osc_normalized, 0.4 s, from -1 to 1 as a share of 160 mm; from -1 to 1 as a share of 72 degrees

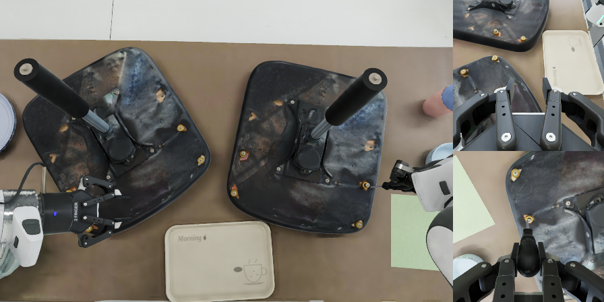R 481 -381 235, -1 0 -100, 48 88 -1, 26. L 421 224 231, 5 -73 -68, -100 -7 0, 45. Camera 450 15 874, 15 -1 -99, 1 -100 1

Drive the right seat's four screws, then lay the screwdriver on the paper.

[-0.002, 0.000, -0.005, 0.000, 0.000, 0.000, 1.00, 0.000, 0.000, 0.000, 0.000, 0.000, 0.000, -0.02]
